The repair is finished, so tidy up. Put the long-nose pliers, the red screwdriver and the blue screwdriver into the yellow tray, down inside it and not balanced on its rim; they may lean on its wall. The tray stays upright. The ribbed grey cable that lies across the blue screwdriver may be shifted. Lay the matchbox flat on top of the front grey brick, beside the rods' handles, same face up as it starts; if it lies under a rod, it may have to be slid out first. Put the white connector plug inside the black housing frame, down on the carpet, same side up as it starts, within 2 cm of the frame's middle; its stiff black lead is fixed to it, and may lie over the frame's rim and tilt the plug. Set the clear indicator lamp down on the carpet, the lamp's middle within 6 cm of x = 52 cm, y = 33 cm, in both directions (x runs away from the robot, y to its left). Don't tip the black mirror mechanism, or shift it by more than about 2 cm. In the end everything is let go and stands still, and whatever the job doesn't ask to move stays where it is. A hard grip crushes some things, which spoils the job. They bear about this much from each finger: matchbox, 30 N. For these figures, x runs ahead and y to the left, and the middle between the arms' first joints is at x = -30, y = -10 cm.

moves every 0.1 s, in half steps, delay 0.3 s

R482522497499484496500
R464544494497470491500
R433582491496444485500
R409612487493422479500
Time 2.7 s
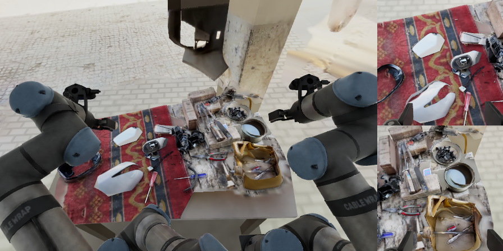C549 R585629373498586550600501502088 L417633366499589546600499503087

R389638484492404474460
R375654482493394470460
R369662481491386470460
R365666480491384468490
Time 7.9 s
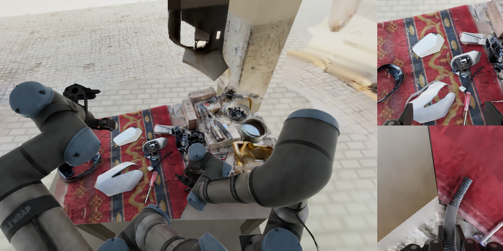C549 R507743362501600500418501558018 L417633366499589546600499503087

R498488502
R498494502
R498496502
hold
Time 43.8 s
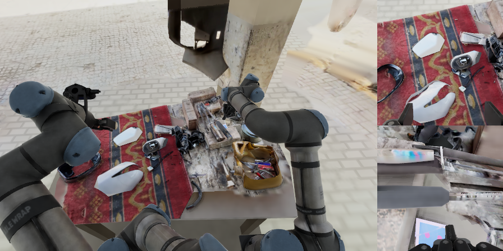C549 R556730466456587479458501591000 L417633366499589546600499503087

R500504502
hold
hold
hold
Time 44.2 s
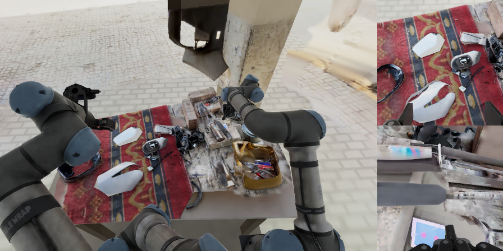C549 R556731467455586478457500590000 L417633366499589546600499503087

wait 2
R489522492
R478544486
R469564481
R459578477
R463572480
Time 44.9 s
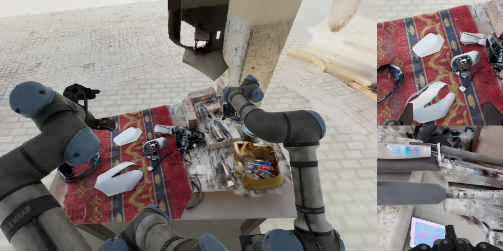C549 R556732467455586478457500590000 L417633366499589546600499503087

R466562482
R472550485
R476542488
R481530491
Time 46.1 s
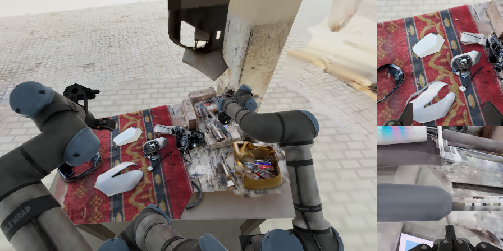C549 R550746464455586478457500590000 L417633366499589546600499503087

R518500511
R511500506
R506500503
hold
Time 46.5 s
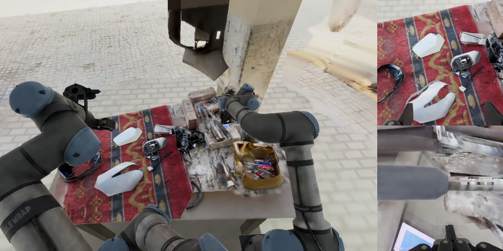C549 R554746466455586478457500590000 L417633366499589546600499503087

hold
hold
hold
hold
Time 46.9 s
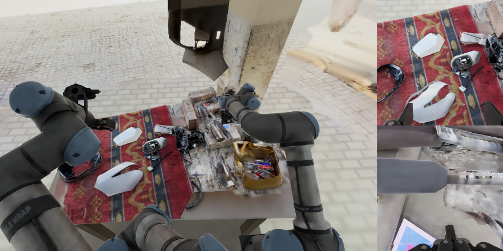C549 R555746467455586478457500590000 L417633366499589546600499503087

R506482503
R513462506
R527438508
R537416512
R537422510507478495540
R534434505511456492540
R528450501518426487540
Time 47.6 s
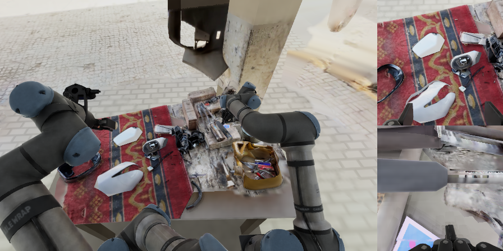C549 R556743467455586478457501590000 L417633366499589546600499503087

R523462496523402485540
R517470493525386482540
R517476493525378482535
R516480490526374480520
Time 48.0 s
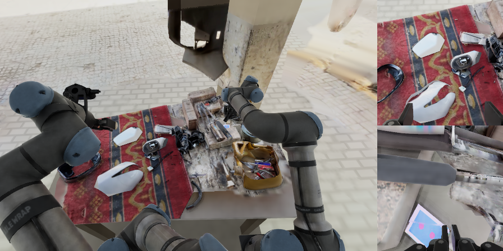C549 R561736468461589475444499583016 L417633366499589546600499503087

R516480490528372480519
R511480494521402485515
R507486495514432490506
R502490498509462493500
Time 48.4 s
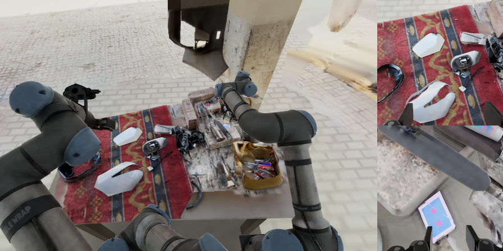C549 R563733467482594471411497546049 L417633366499589546600499503087

R500492500505480497500
R498494500502490498500
R498494500
R498496500
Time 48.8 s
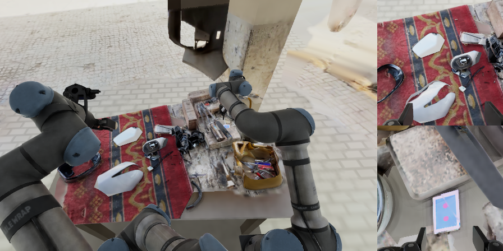C549 R564732466496596473401500514059 L417633366499589546600499503087

hold
hold
hold
hold
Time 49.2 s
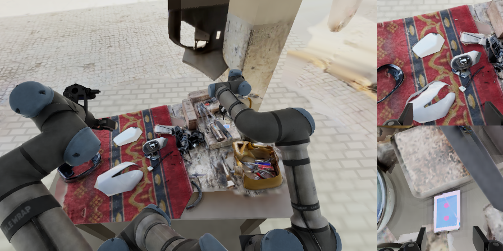C549 R564731466498597474401501510059 L417633366499589546600499503087

hold
R499524496
R500550490
R500572486
R499590482
R499586482
R499576484
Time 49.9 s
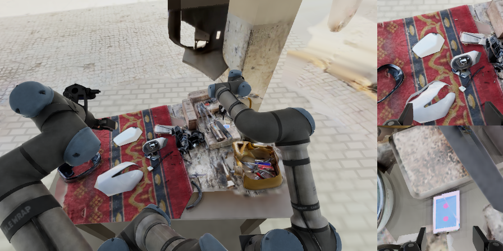C549 R564733466498597474401500511059 L417633366499589546600499503087

R498564486
R498554488
R500540490
R499528494
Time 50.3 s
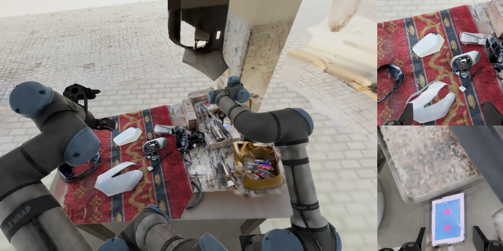C549 R564742464497597474401500511059 L417633366499589546600499503087

R501516496500500500486
R500510498500500500486
R500504500500500500486
hold
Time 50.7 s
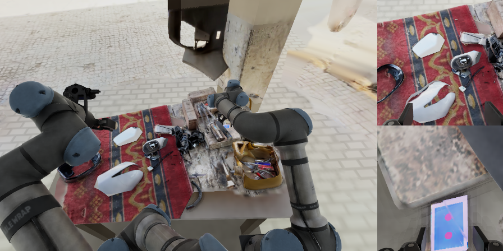C549 R564747463497597474401500511059 L417633366499589546600499503087

R500502500500500500492
hold
R501486504
R501470508
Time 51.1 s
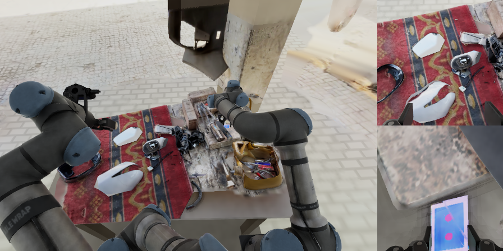C549 R564747463497597474401500511046 L417633366499589546600499503087

R502450514
R503430519
R502418523
R504414523
R505432519
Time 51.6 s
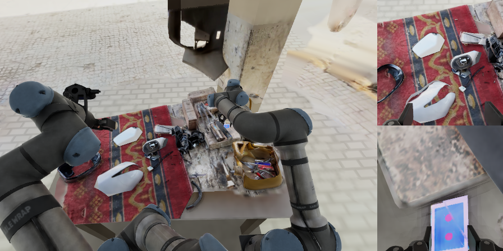C549 R564745463497597474401500511046 L417633366499589546600499503087

R504452513
R505470509
R503482505
R504488503
